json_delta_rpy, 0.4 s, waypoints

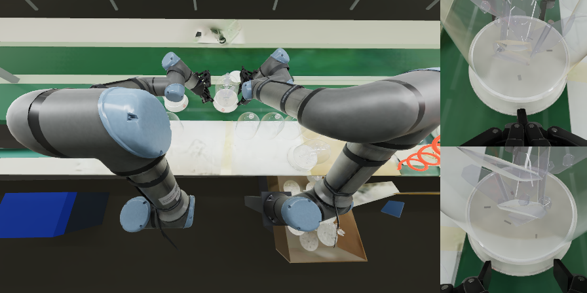R 620 -111 74, -5 52 -85, 100 8 -1, 76. L 605 47 83, 4 -52 -85, -100 -9 1, 0. Camera 71 -1 755, 33 0 -94, 0 -100 1

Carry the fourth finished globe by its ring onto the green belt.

{"right": {"position": {"x": 7.5, "y": 6.5, "z": -22.6}, "rotation": {"roll": 0.7, "pitch": -0.2, "yaw": 0.4}, "grip": 0.86}, "left": {"position": {"x": 8.5, "y": -2.8, "z": -23.5}, "rotation": {"roll": -0.6, "pitch": -0.3, "yaw": -0.3}}}
